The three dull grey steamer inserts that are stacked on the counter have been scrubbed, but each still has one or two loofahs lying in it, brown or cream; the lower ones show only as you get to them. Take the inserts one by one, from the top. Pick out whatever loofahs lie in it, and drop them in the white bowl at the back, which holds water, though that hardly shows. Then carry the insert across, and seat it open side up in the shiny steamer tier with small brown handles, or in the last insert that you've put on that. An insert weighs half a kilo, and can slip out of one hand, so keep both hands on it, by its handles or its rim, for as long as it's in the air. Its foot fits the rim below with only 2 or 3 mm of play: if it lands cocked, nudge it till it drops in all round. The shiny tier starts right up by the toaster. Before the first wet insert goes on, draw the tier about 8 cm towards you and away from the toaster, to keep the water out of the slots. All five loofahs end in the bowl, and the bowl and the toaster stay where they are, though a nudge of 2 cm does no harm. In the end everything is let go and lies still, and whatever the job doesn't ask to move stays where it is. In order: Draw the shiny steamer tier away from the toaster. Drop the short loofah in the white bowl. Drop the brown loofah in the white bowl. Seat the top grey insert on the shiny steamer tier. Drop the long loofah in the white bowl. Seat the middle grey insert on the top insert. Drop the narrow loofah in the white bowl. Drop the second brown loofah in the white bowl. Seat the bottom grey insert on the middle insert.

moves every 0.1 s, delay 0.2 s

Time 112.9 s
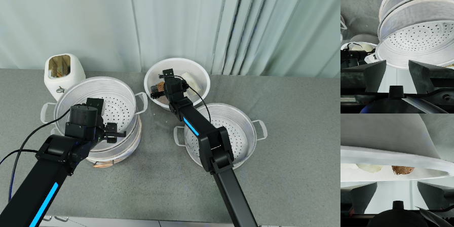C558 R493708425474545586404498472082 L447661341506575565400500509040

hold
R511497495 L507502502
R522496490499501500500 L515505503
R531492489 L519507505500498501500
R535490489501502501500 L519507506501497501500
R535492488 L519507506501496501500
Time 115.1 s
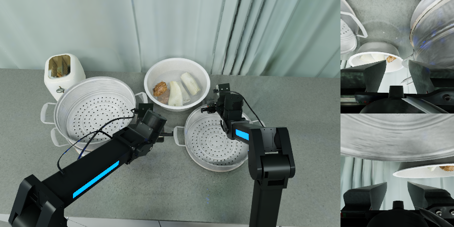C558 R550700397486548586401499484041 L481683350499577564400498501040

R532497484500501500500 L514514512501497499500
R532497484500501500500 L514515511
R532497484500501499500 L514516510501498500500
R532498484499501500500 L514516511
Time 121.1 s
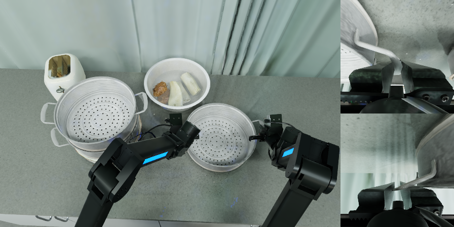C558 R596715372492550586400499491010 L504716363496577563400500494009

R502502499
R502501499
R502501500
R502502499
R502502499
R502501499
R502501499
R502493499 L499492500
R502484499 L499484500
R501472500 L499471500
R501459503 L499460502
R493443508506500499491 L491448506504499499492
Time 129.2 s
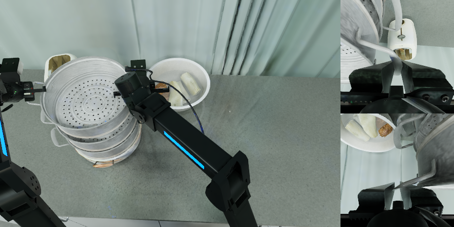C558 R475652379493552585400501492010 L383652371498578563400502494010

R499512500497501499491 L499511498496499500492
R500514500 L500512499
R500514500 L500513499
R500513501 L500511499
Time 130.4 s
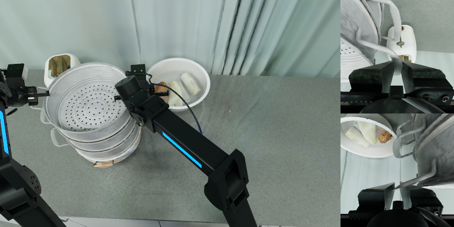C558 R475658379493555584400501491010 L382659371497580560400502493010

R501504501 L501503499
R501504501 L501503499
R501503501 L501503498
R501502500 L501502498
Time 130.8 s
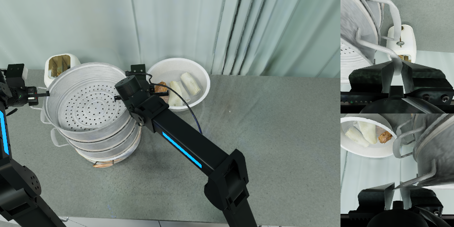C558 R475658379493554584400501491010 L382659371497580560400501493010

R501502500 L501502499
R501502500 L501502499
R501502500 L501502498
L501502498
L501502499
L501502499
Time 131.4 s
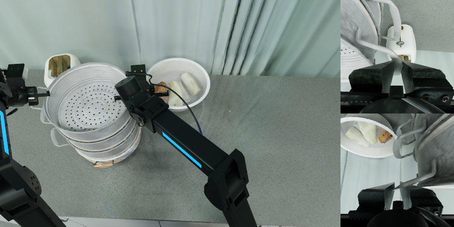C558 R475658379494554584400501492010 L382659371497580560400501493010

R501501500500500500531 L501502499499500499532
R501501500499500500531 L501502498499500499532
R498501500498498500523 L504500501501502499523
R491503497497494501505 L511497506503506497506
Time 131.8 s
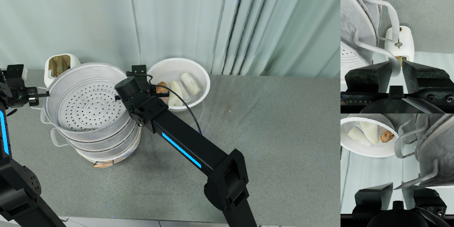C558 R478658380499552585400503498035 L379660368492582557401498488035

R490503496498494501500 L511496507503506498500
R491504496498494501500 L509496505503504499500
R494502496498496500500 L505497503502502499500
R496487497 L502486501
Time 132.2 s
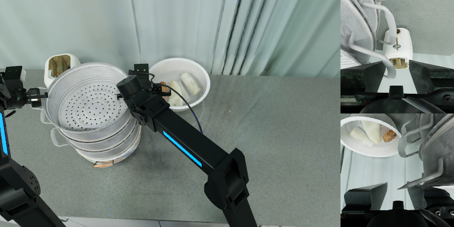C558 R477659380497554584400502495039 L381660369495581559400501491040

R498475498 L501474500
R503468492500500500540 L503466493503501500540
R508470486499501499540 L507467485504502500540
R513475480499502498530 L510471478507502500530
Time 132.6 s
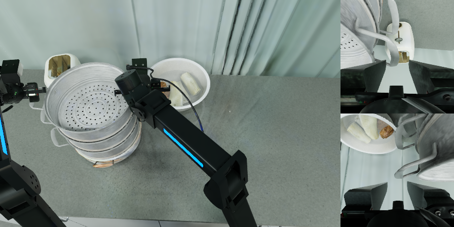C558 R476649380494553585400500493053 L382652370496579562400501493054

R517476477501503499510 L512473476510502501511
R517481477501503500500 L511478477511503501500
R516485479501503500500 L509480479511503501500
R510492487 L506488488508502500500
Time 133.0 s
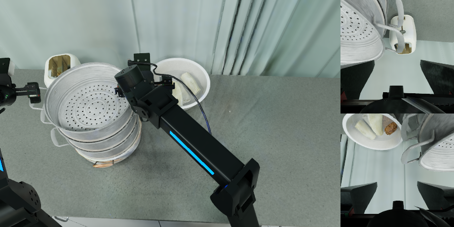C558 R481639371496553585400501495082 L385641361497572570400501495083

R504498495 L503494497504501500500
R501503499
R501504499
R501503499
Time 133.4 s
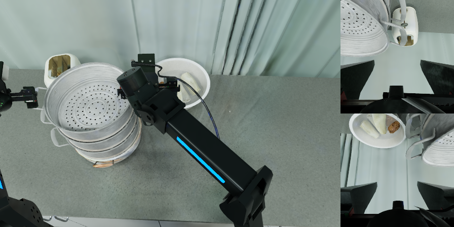C558 R484636368497552586400500496082 L387638358498567575400501497083

R501502500
hold
hold
hold
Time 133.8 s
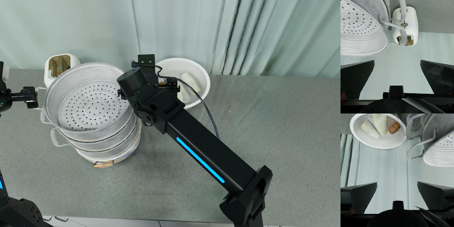C558 R484637368498552585400501497082 L387638358498567575400501497083

hold
hold
hold
hold
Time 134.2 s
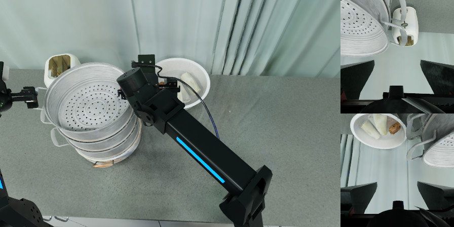C558 R484637368498552585400501497082 L387638358499567575400501497083

hold
hold
hold
hold
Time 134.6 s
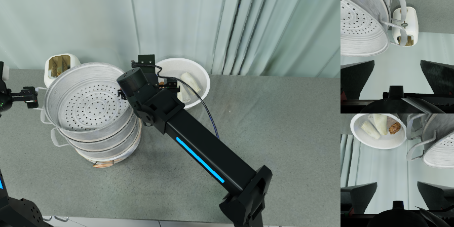C558 R484637368498552585400501497082 L387638358499567575400502497083

hold
hold
hold
hold
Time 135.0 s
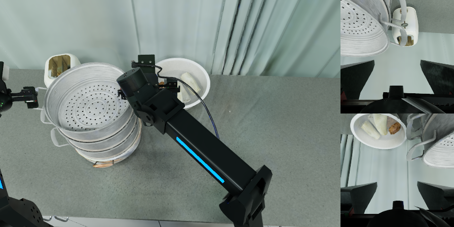C558 R484637368498552585400501497082 L387638358499567575400502497083

done
